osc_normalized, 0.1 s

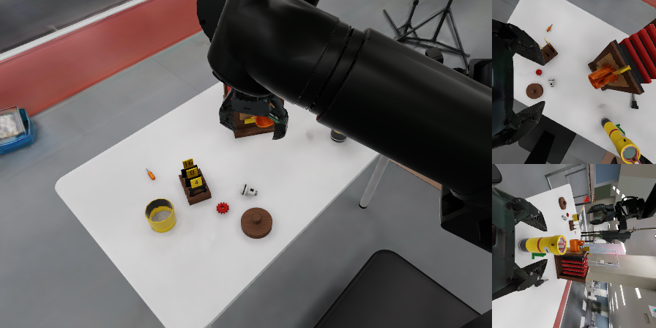R 390 -221 127, 68 69 -26, 71 -70 0, 74. L 471 119 179, 5 -8 -100, -86 -50 0, 90. Camera 73 535 789, 45 -44 -77, -70 -71 0

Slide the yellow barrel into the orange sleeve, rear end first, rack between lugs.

[0.018, 0.015, -0.010, 0.000, 0.000, 0.000, -0.62, 0.000, 0.000, 0.000, 0.000, 0.000, 0.000, -0.94]
